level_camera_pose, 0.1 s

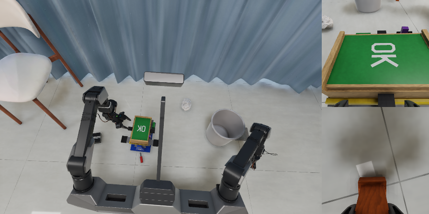R 592 1226 207, -5 98 -18, 95 -1 -31, 30. L -210 1096 474, 64 76 -6, -11 1 -99, 60. Camera 1284, 2 87 49, 100 -2 0
R648807302495598482595499469030 L448774369564576494489501401060

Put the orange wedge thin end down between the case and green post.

R648807302495598482595499469000 L448774369564577494489501401063
